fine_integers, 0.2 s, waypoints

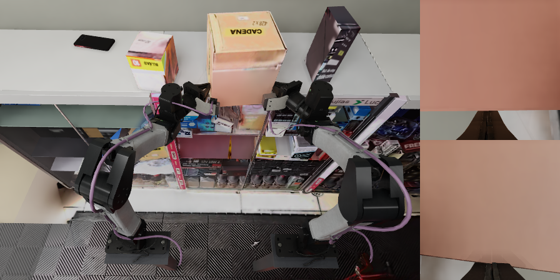R 478 -174 75, 84 53 -11, 10 5 99, 0. L 472 55 67, 79 -60 -7, -8 2 -100, 0. Camera -116 37 643, 54 1 -84, 2 -100 0
47782,-17375,7490,9571,17124,15415,0,47159,5498,6693,-8939,17326,-16403,0

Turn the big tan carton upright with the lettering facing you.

47117,-15389,7810,8506,17860,16328,30,46344,3430,7360,-8559,17433,-16645,0
